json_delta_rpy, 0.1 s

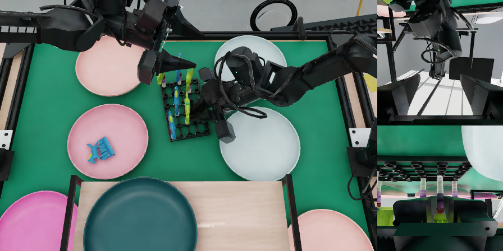R 103 -23 48, -20 86 -46, -98 -22 1, 10. L 159 -31 239, -27 -95 -17, 96 -27 -1, 67. Camera -220 -14 749, 39 -1 -92, -1 -100 0

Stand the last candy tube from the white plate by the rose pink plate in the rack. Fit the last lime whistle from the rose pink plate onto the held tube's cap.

{"right": {"position": {"x": -0.5, "y": -1.4, "z": -0.3}, "grip": 0.00}, "left": {"grip": 0.86}}
